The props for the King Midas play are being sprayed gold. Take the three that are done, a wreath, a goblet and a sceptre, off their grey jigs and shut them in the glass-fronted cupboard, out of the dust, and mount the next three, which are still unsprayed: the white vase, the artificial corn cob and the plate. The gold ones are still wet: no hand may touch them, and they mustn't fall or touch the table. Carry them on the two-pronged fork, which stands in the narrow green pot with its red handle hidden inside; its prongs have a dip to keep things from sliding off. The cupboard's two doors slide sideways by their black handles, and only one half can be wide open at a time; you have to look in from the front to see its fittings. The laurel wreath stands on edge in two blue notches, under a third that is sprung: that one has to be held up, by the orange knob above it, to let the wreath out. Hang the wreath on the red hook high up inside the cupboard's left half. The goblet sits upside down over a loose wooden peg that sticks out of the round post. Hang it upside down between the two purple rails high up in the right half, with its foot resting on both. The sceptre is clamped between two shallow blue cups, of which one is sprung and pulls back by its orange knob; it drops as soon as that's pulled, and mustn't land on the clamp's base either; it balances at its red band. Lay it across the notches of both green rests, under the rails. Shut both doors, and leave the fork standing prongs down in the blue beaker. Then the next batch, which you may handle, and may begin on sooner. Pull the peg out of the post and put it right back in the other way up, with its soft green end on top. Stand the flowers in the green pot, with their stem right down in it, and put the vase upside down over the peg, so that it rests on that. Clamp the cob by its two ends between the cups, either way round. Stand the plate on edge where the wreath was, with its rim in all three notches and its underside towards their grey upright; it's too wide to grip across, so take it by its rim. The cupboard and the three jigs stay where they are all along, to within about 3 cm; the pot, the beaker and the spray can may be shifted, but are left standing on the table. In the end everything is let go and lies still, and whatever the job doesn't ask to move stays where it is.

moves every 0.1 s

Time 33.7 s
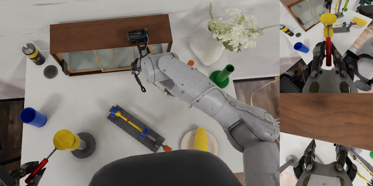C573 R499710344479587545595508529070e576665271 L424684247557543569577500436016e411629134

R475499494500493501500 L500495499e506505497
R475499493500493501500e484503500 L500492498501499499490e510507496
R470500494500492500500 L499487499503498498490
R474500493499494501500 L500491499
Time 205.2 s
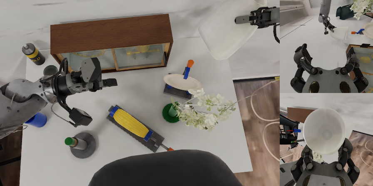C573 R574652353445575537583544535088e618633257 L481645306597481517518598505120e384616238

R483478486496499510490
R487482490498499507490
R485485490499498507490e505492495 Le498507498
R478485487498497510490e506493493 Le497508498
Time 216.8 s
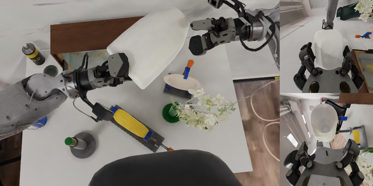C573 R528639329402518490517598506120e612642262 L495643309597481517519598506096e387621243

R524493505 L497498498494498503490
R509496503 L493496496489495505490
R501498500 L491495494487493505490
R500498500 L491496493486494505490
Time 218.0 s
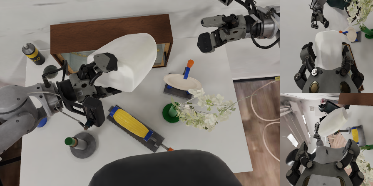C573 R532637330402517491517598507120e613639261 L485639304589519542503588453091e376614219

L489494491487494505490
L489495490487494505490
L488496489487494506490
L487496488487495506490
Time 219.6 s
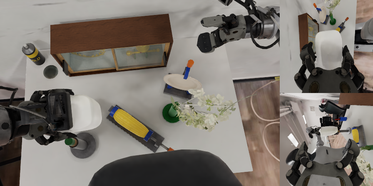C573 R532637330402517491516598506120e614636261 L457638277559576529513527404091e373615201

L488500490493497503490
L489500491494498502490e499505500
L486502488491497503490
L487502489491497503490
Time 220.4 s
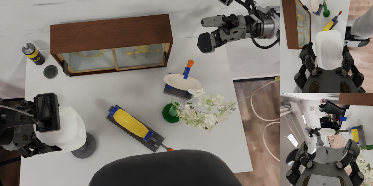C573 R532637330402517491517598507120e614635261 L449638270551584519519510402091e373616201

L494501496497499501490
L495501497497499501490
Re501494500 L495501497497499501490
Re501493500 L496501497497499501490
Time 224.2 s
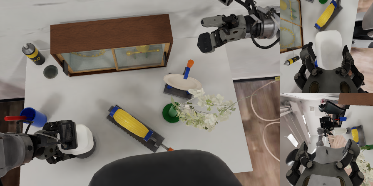C573 R532637330402517491517598507120e614634261 L446684267552582523517517403091e373630185

L501507499
L501507499
L501508499
L501506499
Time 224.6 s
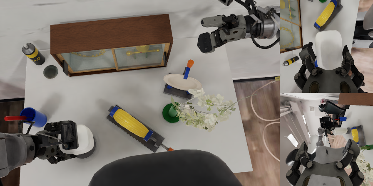C573 R532637330402517491517598507120e614634261 L445687267552582523517517403091e373630185

L501503499500500500530
L501501499500500500530
L501501499500501500526e500495501
L501501499500501500508e500495501
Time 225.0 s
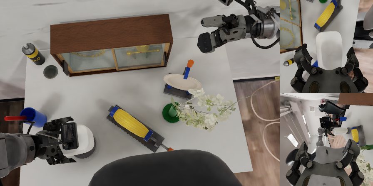C573 R532637330402517491517598507120e614634261 L446687268553582524517518403120e373630185

L500502498
L500502499
L500502499
L500502499
L500502498
L500502498
L500502499
L500502499
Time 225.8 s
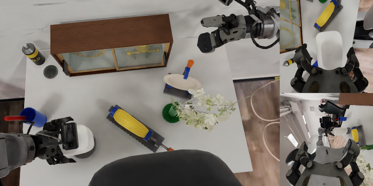C573 R532637330402517491517598507120e614634261 L446687268552582524516518403120e373629185

L501501498
L501501498
L501501499
L500501499
L500501499
hold
L500501499
L500501499
L493489497498499500500
L486476495496498499500
L481468499496497499500
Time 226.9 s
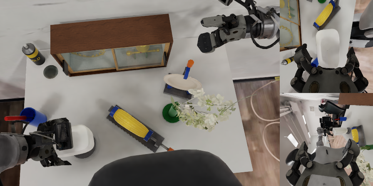C573 R532637330402517491517598507120e614634261 L443681266553582520518512402120e373630183

L480468500496496499500
L481468500497496500500
L481469498497497500500
L488481499
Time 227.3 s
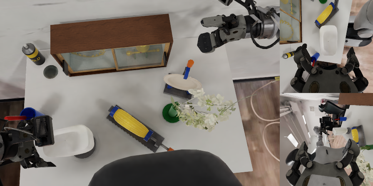C573 R532637330402517491517598507120e614634261 L436669265553583518522507403120e374630182

L495494502
hold
hold
hold
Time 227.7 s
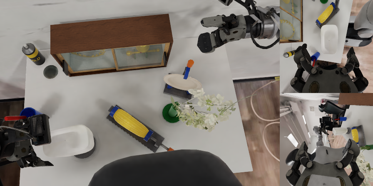C573 R532637330402517491517598507120e614634261 L435668265553583518523507403120e374629182

hold
hold
hold
hold
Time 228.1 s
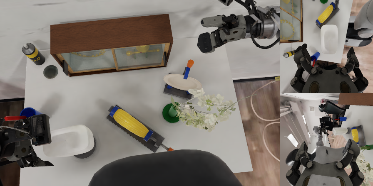C573 R532637330402517491517598507120e614634261 L435668265553583518523507403120e374629182

hold
hold
hold
hold
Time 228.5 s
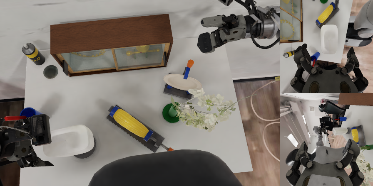C573 R532637330402517491517598507120e614634261 L435668265553583518522507403120e374629182

done
